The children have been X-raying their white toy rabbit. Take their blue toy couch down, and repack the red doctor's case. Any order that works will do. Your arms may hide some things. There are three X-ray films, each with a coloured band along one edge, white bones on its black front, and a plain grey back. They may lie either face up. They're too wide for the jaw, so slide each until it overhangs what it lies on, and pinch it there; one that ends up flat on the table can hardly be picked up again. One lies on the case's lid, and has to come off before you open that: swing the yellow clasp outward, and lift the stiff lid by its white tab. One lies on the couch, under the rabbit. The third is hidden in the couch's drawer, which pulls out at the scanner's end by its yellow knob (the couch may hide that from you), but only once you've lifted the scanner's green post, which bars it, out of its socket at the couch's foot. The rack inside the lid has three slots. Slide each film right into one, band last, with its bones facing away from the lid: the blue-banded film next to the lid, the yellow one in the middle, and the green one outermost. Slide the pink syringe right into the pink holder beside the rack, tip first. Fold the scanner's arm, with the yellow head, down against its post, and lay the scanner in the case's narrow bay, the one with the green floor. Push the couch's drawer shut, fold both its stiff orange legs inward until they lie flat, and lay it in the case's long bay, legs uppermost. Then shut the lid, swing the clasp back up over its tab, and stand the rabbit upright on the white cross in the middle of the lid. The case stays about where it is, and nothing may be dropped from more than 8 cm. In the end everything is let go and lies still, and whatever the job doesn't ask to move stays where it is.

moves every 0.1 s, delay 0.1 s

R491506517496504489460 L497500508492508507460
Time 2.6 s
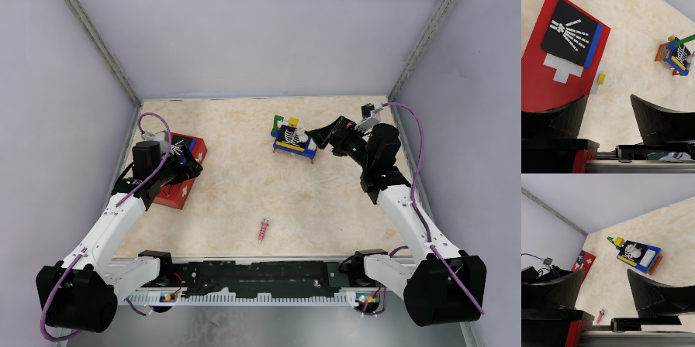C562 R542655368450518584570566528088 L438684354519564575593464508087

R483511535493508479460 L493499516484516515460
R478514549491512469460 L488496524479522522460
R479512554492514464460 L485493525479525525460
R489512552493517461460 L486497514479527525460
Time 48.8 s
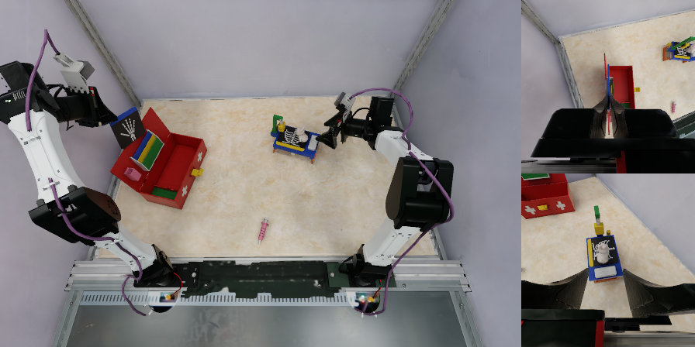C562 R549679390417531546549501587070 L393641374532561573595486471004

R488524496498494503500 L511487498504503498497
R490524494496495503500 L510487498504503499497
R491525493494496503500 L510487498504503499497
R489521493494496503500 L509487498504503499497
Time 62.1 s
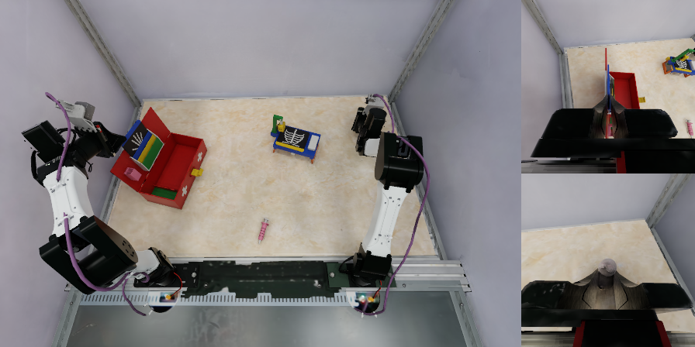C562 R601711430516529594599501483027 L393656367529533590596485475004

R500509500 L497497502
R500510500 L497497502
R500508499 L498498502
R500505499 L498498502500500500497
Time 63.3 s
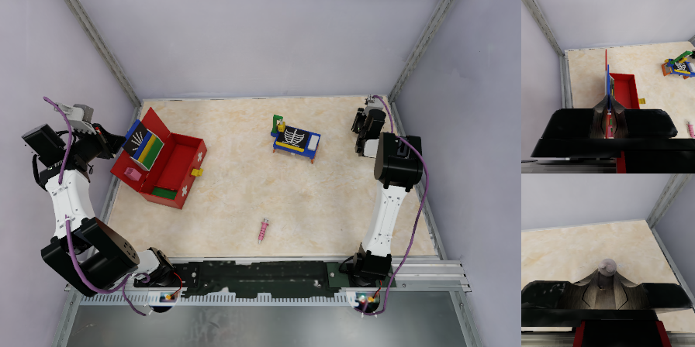C562 R602712431516528595599501483027 L393656367529530591595485474004

R500505499 L498498502
R500505499 L498498502
R500505499 L499498502
R500505499 L499499502
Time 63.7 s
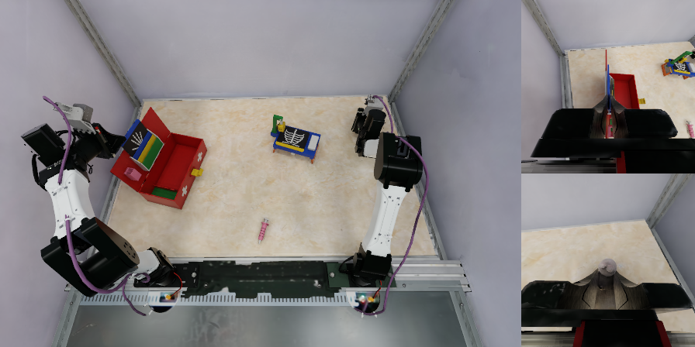C562 R602712431516527595599501483027 L393655367529530591595484475004

R500505499
R500504499
R500504498
R500504499
R500504499
R500504499
R500504498
R500504499
R500504499
R499507497497500500540 L498500501501500501514
R499509496495500501540 L498500501501500501507
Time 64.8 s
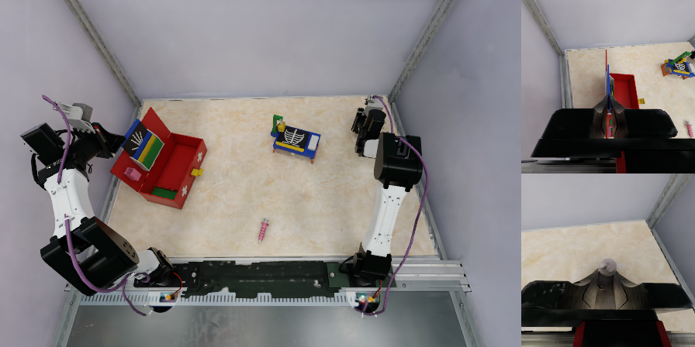C562 R602712431516527595599501483028 L392655368529530591595484475004

R500510496495500501540 L498500501501500501506
R499506497496500501513 L501502498
R498491487499500500509 L499491499498500498500
R496478477501500500500 L497481501497500497500
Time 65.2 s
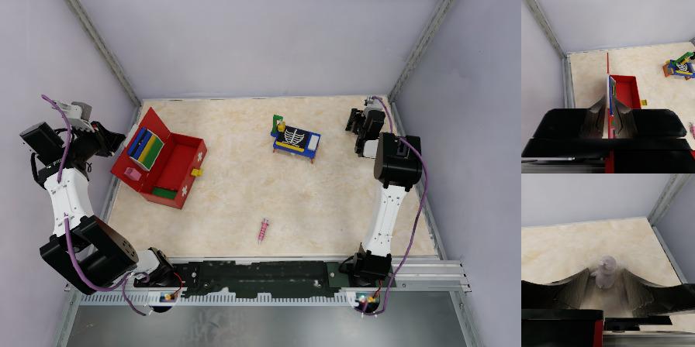C562 R601713430516528595599500483073 L391654369529529591596486474011

R494471466 L511468496497500498500
R493464462 L527466487497500498500
R494454464500500500500 L546484475490501493500
R494444465501500500500 L558497467485502490500
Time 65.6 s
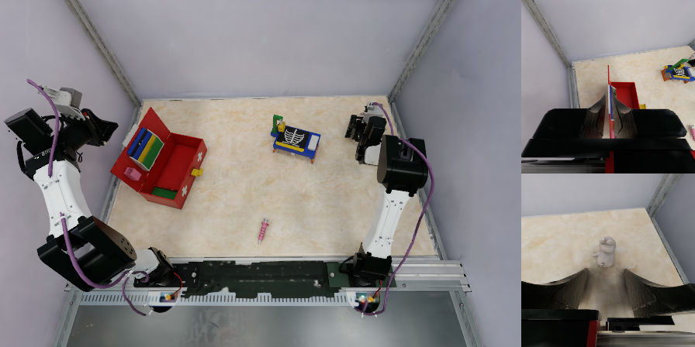C562 R600712419516532593599500484075 L393642371529526592596490472011

R487433469502501501500 L562522460476504485500
R479429470502502501500 L562547456467504482500
R463436475500503503500 L560560454462504483500
R448447477496503505500 L561565452459504485500
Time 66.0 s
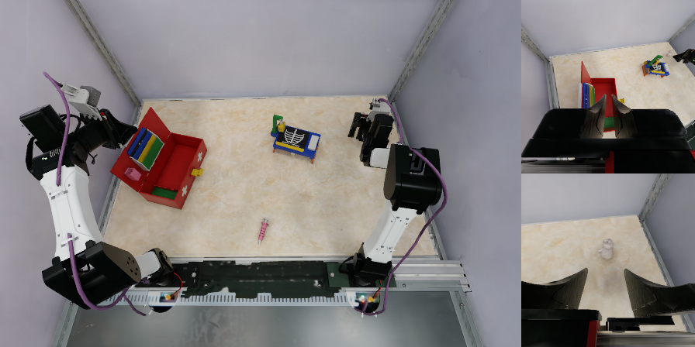C562 R596696410516531594599500483075 L411642363540534585591478466011

R439452482495504507500 L561564448459504489500
R440452484494506507500 L560559446460503493500
R444448486495509507500 L557557445461502498500
R448444485496510507500 L554556445462502501500
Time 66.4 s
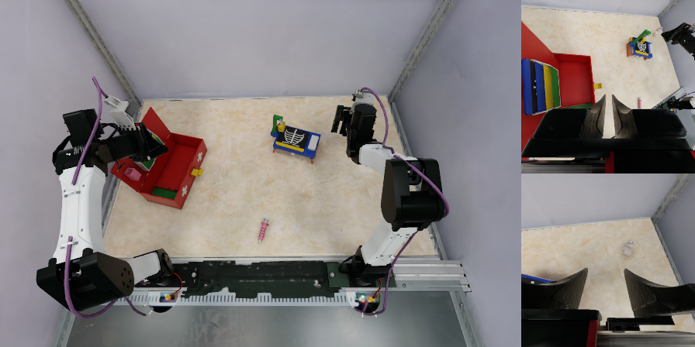C562 R575685406513537592599502485075 L431655354552553567585459467011

R449446480496511507500 L551559446462501506500
R450451476494511507500 L548562448461500510500
R449463476492512506500 L545561448463499515500
R448472476491512505500 L541560450466498518500
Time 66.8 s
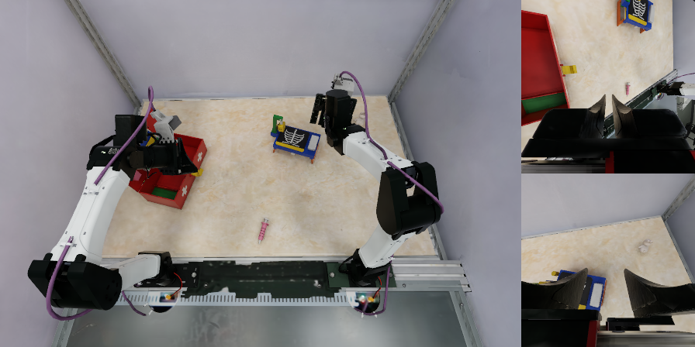C562 R555672404514542590598506482075 L452666343556570544583453470011

R448479476491512503500 L540555454471497521500
R447489475490512501500 L539546458477497523500
R448500473491513498500 L538545459481497525500
R449503472493513497500 L536544461485498527500
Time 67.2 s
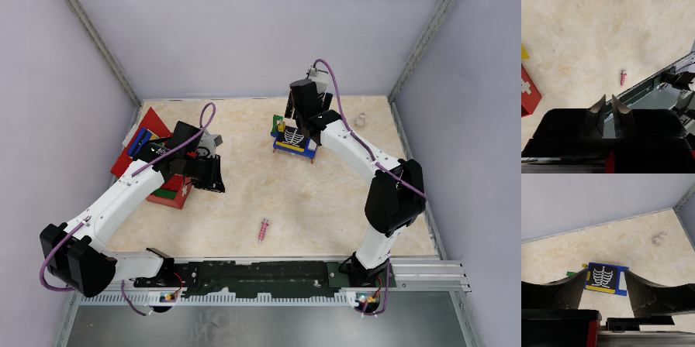C562 R533665400516547587597508478075 L471679331547586522587459473011

R454508474496514495500 L534541464490498528500
R459511478498514493500 L533539465493499529500
R479514490500513494500 L530538467497499530500
R495515500501511495500 L527536468500500530500
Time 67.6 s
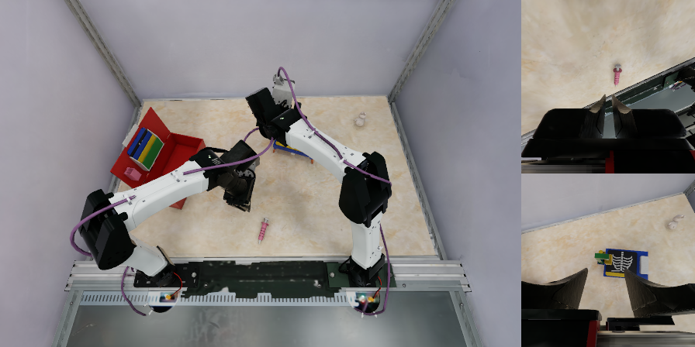C562 R512671394522552583596503473075 L490691320529595510592475470011

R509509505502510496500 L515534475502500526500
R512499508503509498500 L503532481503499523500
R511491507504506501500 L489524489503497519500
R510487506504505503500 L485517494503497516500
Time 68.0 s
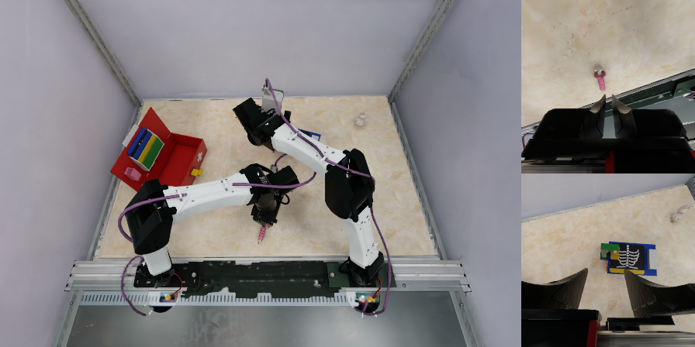C562 R509679394527553581595498470075 L503702312513599508593491465011

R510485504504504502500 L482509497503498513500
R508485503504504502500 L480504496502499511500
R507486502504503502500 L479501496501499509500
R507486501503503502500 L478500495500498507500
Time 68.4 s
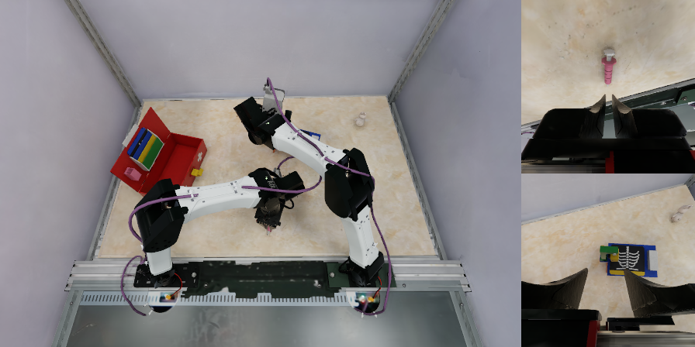C562 R509679395527552581595499469075 L504705312509599510594495466011

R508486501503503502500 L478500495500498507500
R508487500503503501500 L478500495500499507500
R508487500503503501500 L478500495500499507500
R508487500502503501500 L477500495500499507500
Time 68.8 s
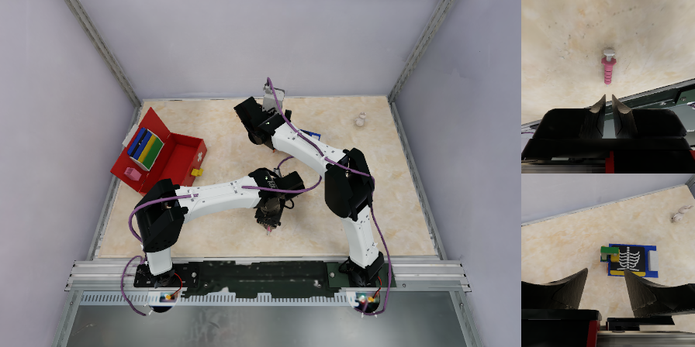C562 R509679395527552581595500469075 L505705312509599510594494467011

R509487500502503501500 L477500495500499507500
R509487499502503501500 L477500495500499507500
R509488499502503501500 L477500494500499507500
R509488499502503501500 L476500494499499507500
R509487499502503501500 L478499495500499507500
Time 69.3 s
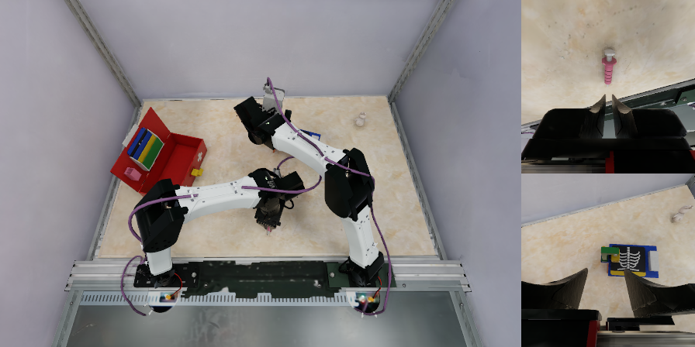C562 R509679395527552581595500469075 L504705312509599510594495467011

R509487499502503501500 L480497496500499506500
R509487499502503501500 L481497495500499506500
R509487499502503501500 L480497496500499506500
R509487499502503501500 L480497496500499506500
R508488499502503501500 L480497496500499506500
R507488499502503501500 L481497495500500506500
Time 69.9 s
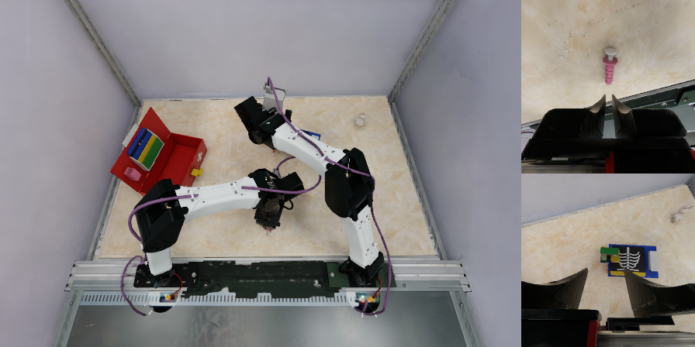C562 R509679395527552581595500468075 L504706312509599510594495467011

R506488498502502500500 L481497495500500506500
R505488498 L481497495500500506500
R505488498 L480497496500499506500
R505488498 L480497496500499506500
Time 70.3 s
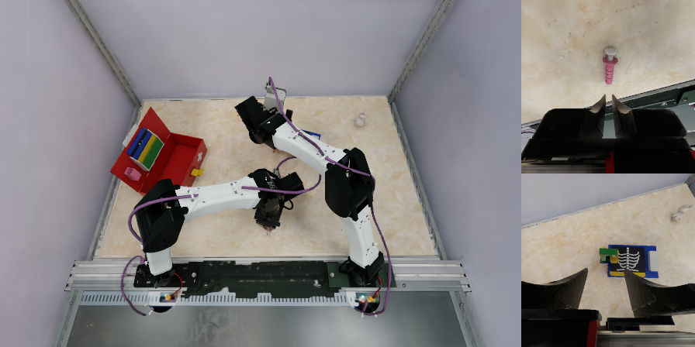C562 R510679395527552581595501467075 L504706312509599510594495467011

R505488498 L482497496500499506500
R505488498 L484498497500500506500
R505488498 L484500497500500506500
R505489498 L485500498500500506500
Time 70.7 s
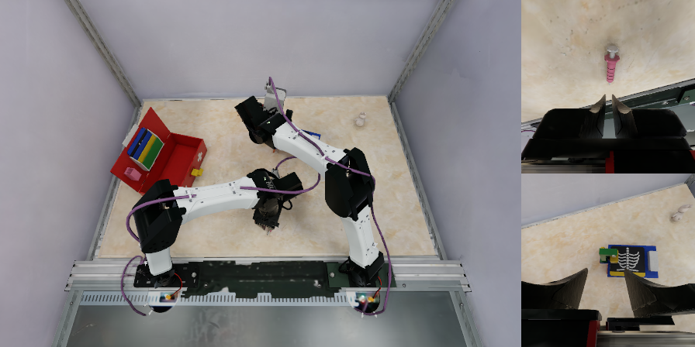C562 R510679395528552581594501467075 L503705311508599510594495467011

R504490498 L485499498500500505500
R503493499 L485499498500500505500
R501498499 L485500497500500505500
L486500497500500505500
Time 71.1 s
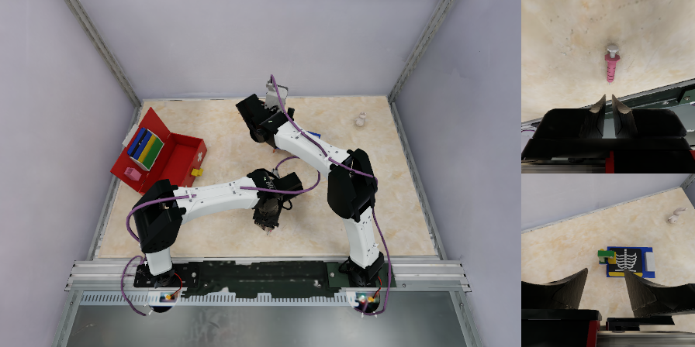C562 R511676395528550582594502466075 L503705311508599509594496467011

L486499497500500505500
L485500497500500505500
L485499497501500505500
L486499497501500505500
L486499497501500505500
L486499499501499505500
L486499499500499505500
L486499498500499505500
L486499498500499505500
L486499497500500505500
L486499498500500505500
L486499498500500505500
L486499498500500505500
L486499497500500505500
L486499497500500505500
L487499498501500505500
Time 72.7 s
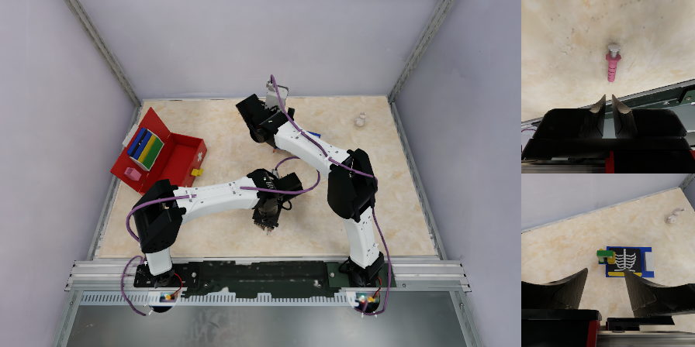C562 R511676395529550581594501466075 L502705311507599509594496467011

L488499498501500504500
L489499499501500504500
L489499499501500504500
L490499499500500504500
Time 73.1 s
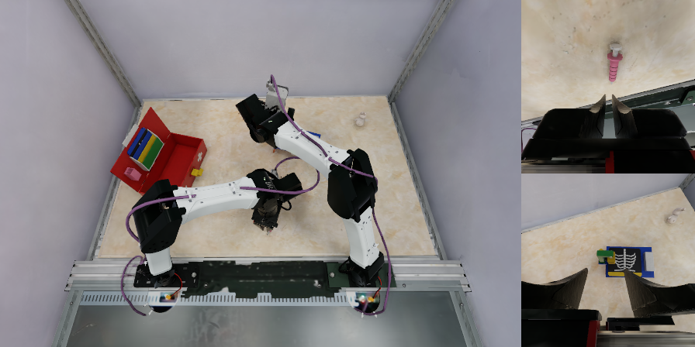C562 R511676395529550581594501466075 L502705311506599510594497467011

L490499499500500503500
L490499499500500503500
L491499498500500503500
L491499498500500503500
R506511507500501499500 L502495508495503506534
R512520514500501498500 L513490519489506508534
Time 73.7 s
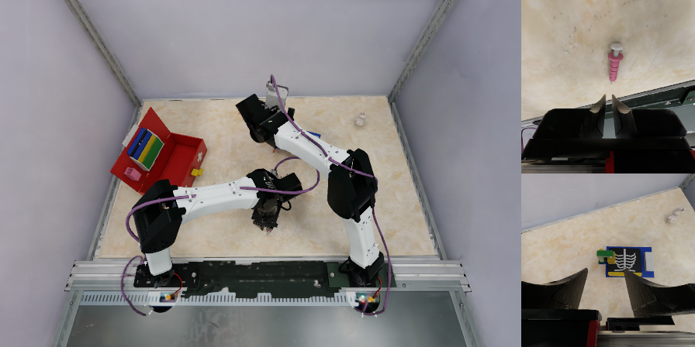C562 R511676395529550581594501466075 L501705311506599509594498467015

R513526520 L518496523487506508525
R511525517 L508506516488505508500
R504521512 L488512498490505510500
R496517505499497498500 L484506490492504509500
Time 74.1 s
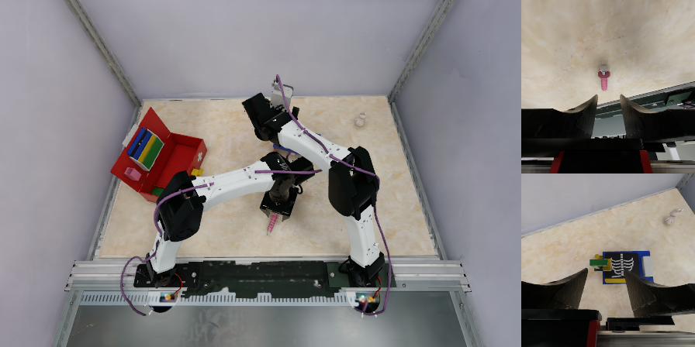C562 R516678399532549581593502463075 L509703319505600504594497465044

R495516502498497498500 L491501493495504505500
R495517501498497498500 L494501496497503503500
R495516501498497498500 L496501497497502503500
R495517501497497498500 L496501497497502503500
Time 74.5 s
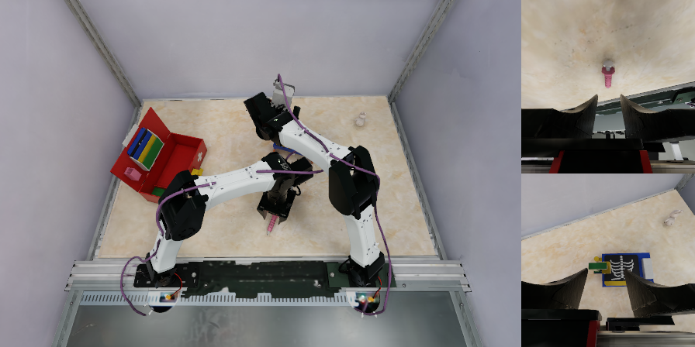C562 R516678400532548582593502463075 L507704318501600500593499464044

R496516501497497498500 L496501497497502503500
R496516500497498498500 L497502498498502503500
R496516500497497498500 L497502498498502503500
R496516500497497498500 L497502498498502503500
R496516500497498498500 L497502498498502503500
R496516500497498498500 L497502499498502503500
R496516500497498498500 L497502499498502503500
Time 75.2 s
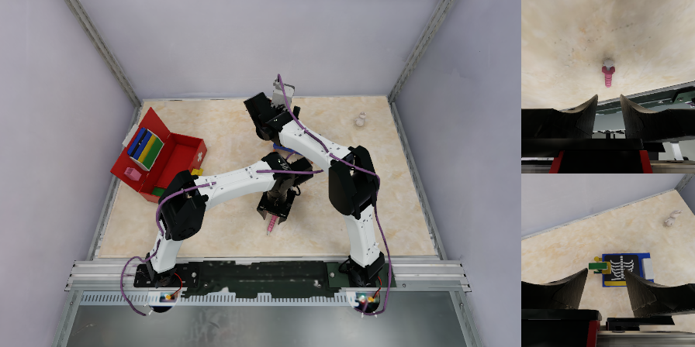C562 R516678400532548582593502463075 L507703317501600500593499463044

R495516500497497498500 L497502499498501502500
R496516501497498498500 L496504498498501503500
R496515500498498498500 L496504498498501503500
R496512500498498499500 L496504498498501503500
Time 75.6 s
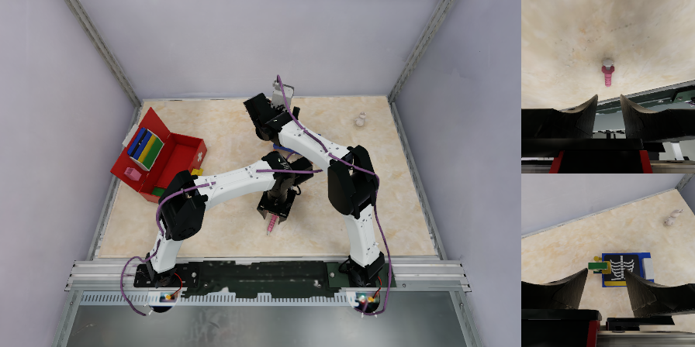C562 R516679400532549581593501463075 L507703318501600500593499463044

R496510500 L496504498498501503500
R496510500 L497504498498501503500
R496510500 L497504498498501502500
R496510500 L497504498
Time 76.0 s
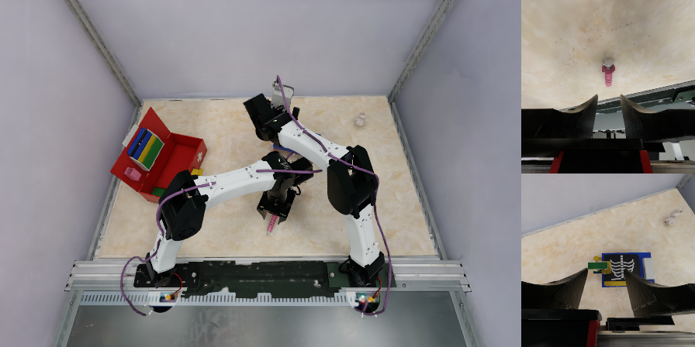C562 R516680400532549581593501463075 L507703317500600499593499463044

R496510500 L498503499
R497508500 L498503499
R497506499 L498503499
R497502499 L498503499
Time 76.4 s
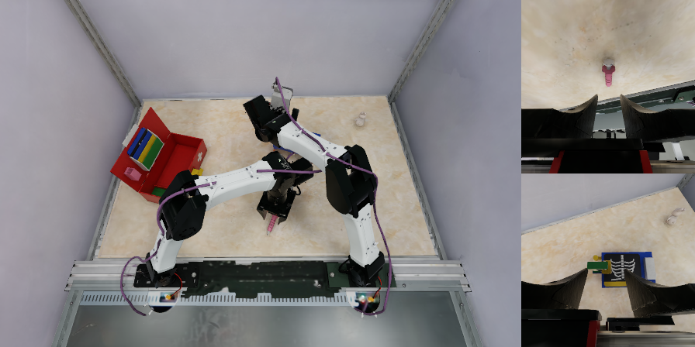C562 R516682400532549581593500463075 L507703317500600499593499463044

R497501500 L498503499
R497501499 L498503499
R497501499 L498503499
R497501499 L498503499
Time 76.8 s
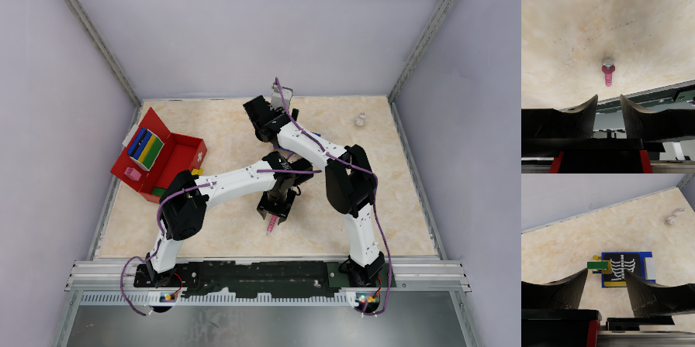C562 R516682400532549581593500463075 L507703317500600499593499462044

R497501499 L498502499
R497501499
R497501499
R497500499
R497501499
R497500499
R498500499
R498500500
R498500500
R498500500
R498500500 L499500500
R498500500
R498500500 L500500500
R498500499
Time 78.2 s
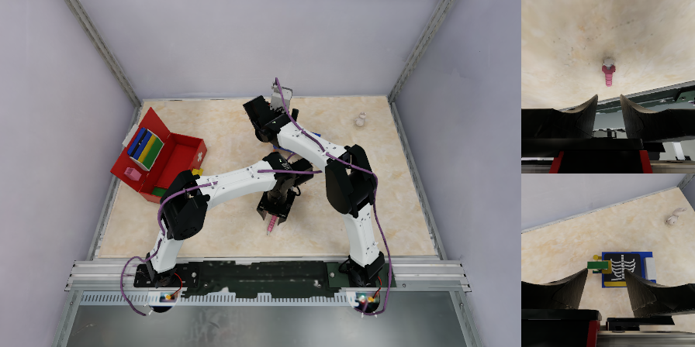C562 R516682400532549581593499464075 L506704317500600498592500462044

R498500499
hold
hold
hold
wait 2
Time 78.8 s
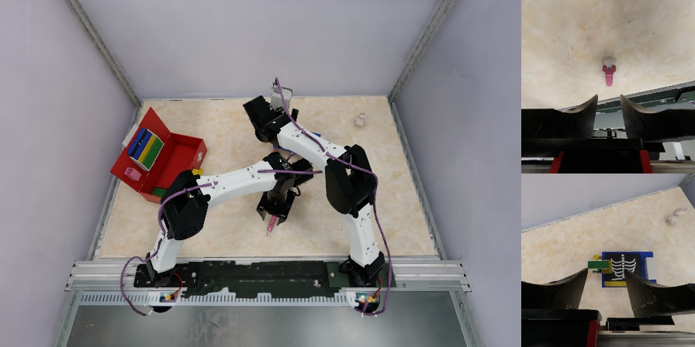C562 R516682400531550581593500464075 L506704317499600498592500462044

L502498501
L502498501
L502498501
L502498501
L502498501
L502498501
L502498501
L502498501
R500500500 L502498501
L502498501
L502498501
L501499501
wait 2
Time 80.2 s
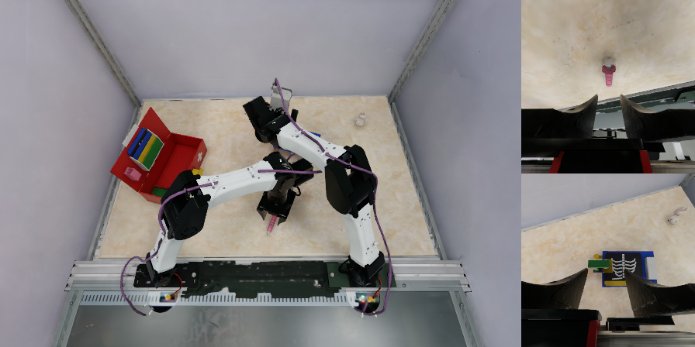C562 R516683400531550581593500464075 L506704317499600498592500462044

hold
L501506501506500497500
L502513501512500495500
R493482497502499502500 L501519502514500494500
R486465493504497503500 L505516505515500493500
R489475503504498503500 L512510508514500491500
R496486513504500503500 L513509509512500491500
